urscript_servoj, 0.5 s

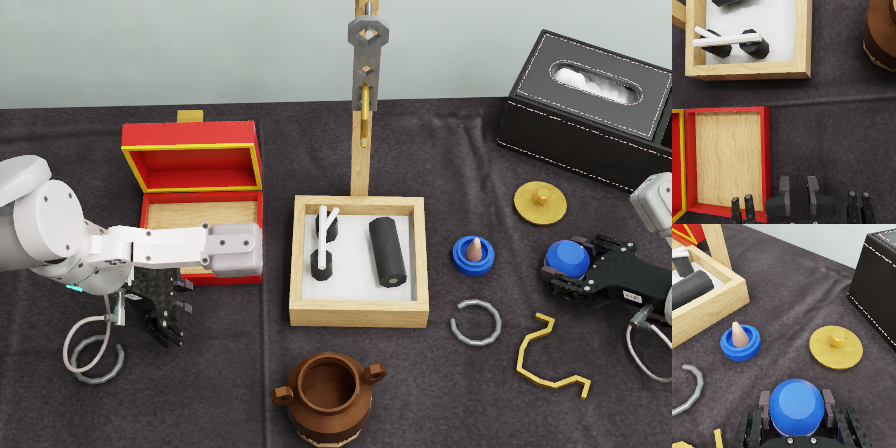R joints 65 47 -107 -53 80 -16 29, 589 -247 21, 61 62 -49, 71 -70 0, 48. L joints -76 46 93 -82 -21 23 -46, 515 177 61, 26 -31 -91, -96 -5 -26, 17. Camera 89 13 838, 56 0 -83, 1 -100 0
servoj([1.1353, 0.8210, -1.8676, -0.9194, 1.3878, -0.2719, 0.5052]) # right
rq_move(87) # right
servoj([-1.3210, 0.8067, 1.6301, -1.4283, -0.3658, 0.4014, -0.8015]) # left
rq_move(196) # left

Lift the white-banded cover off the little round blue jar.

servoj([1.1309, 0.8213, -1.8640, -0.9159, 1.3838, -0.2704, 0.5096]) # right
rq_move(240) # right
servoj([-1.4726, 0.6947, 1.8194, -1.1945, -0.0835, -0.1345, -1.1723]) # left
rq_move(194) # left
